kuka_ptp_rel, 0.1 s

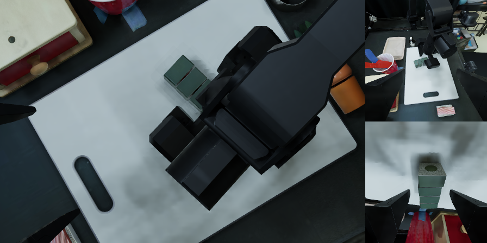R joints 7 120 93 -63 21 -89, -45 -58 49, 34 10 -94, -24 97 1, 67. L joints 0 71 77 -47 0 -1, -48 110 285, -11 -75 -65, -99 13 1, 86. Camera -107 15 702, 7 -5 -100, -53 -85 0

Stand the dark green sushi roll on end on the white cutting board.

R: PTP_REL {A1 -0.10, A2 0.30, A3 0.06, A4 0.07, A5 -0.02, A6 -0.10}
R: GRIP(66.0)
